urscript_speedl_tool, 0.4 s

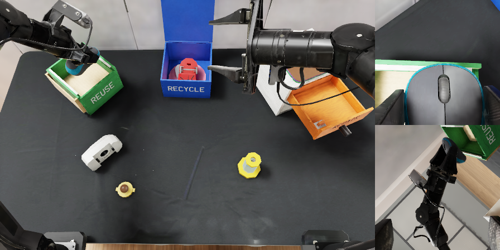R 41 404 367, -86 33 38, -4 70 -71, 75. L -288 560 494, 38 85 37, 79 -9 -61, 59. Camera 718, -3 90 44, 100 3 0

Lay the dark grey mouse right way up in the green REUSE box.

speedl(in_tool([0.000, 0.000, 0.000, 0.00, 0.00, 0.00]), a=5) # right
rq_move(64) # right
speedl(in_tool([-0.021, -0.022, 0.023, 0.03, -0.02, 0.12]), a=5) # left
rq_move(133) # left
